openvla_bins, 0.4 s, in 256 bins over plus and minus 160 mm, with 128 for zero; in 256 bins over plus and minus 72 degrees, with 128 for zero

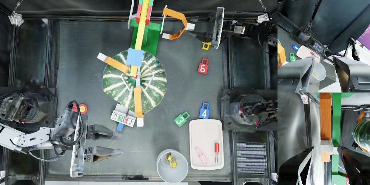R 213 -261 718, -95 -15 26, -17 98 -8, 44. L -54 136 477, 97 7 22, 11 72 -69, 34. Camera 853, 0 -9 -100

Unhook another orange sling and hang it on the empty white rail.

163 133 117 129 128 128 183 97 69 158 100 139 131 158
